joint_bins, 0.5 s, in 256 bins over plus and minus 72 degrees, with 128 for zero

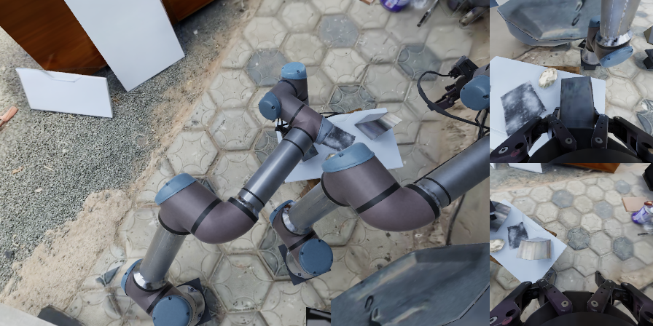R joints 12 -73 65 -85 -75 -280, 330 -821 467, 26 0 -97, 38 -92 10, 88. L joints 31 -46 46 -78 -115 -57, 394 -371 311, -45 -6 -89, -3 100 -5, 69. Camera 64 -19 1343, 30 -11 -95, -35 -94 0

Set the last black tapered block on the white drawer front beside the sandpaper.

128 128 128 128 128 128 255 128 128 128 128 128 128 255
